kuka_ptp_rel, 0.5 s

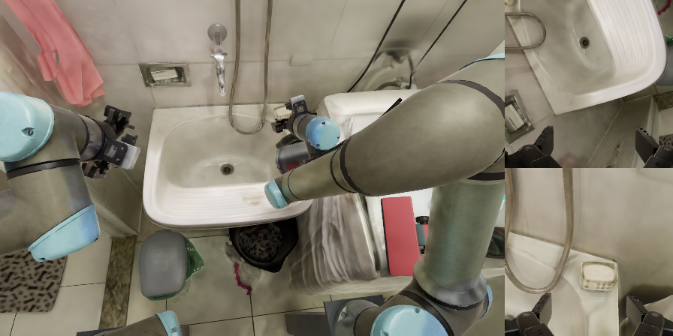R joints -65 -124 -125 24 74 -176, 659 -224 41, 74 4 -68, 20 -97 16, 79. L joints -77 -66 -133 -42 83 -52, 440 237 247, 50 -1 -87, -78 43 -45, 87. Camera 80 6 757, 48 -10 -87, -11 -99 6

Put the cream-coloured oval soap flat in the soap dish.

R: PTP_REL {A1 0.58, A2 -0.23, A3 -0.46, A4 0.76, A5 -0.94, A6 0.32}
R: GRIP(78.4)
L: GRIP(87.6)
